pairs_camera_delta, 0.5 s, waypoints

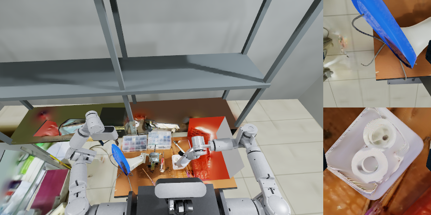R 142 397 1140, -24 42 88, 71 -54 45, 94. L -352 247 1014, 4 65 76, 100 -2 -3, 94. Camera 1224, -1 -65 -76

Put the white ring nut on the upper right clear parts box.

R: position x=-3 y=+50 z=+42 rotation rx=+1.2 ry=-0.7 rz=+0.9 grip=-33 | L: position x=+0 y=+0 z=+0 rotation rx=+0.0 ry=+0.0 rz=-0.1
